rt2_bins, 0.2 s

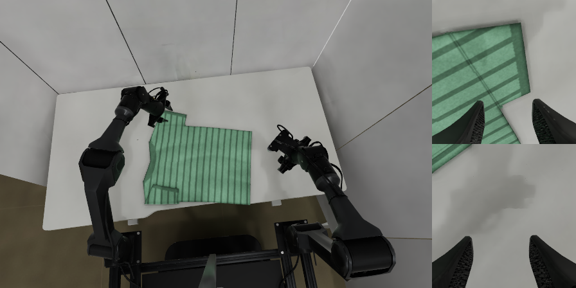R 270 -297 150, 34 1 -94, 69 -69 24, 49. L 490 146 81, 15 -30 -94, 85 -45 28, 42. Camera 19 -30 983, 34 -2 -94, -6 -100 0

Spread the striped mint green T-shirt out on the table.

0 128 128 128 129 128 128 127 151 121 106 116 137 154 147
